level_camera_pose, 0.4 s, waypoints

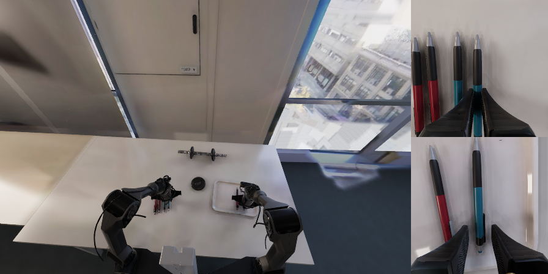R 238 928 376, 4 99 13, 97 -1 -23, 29. L -213 931 409, -5 99 15, 98 2 18, 9. Camera 952, 1 71 71, 100 -1 0
R559732344504599513597499477029 L447733352495599515598502518009

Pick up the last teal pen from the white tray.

R559734345504599514597499477012 L447735353496598518599501517000
